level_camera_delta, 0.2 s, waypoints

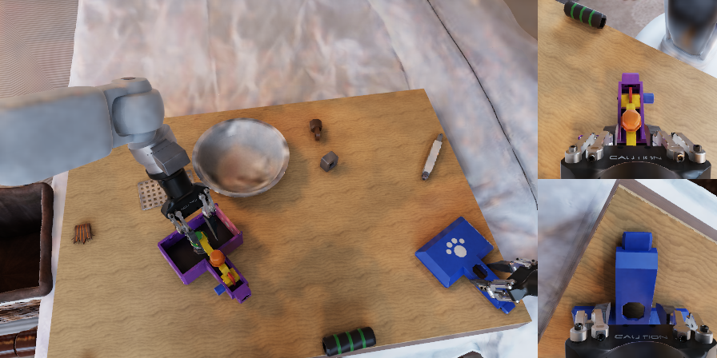R 452 876 310, -32 84 43, -80 0 -60, 57. L -118 767 338, 32 87 -38, -77 0 -64, 33. Camera 977, 0 85 53, 100 0 0

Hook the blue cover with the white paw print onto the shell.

R499505502500500500499 L500500500500500500501
